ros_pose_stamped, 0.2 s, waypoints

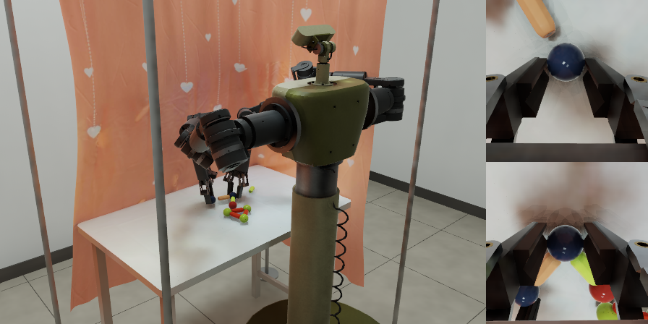R 482 -40 31, 0 17 -99, -96 -29 -5, 33. L 514 67 31, -5 -19 -98, -65 75 -12, 33. Camera -988 1149 863, 72 -60 -34, -64 -77 0
right_pose: {position: {x: 0.4823, y: -0.0403, z: 0.0312}, orientation: {x: -0.801, y: 0.593, z: 0.050, w: 0.067}}
right_gripper: {position: 0.0331}
left_pose: {position: {x: 0.5136, y: 0.0672, z: 0.0306}, orientation: {x: 0.346, y: -0.933, z: 0.083, w: 0.056}}
left_gripper: {position: 0.0329}

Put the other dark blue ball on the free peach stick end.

right_pose: {position: {x: 0.4823, y: -0.0356, z: 0.0339}, orientation: {x: -0.799, y: 0.596, z: 0.052, w: 0.068}}
right_gripper: {position: 0.0253}
left_pose: {position: {x: 0.5108, y: 0.0588, z: 0.0307}, orientation: {x: 0.348, y: -0.933, z: 0.082, w: 0.053}}
left_gripper: {position: 0.0224}
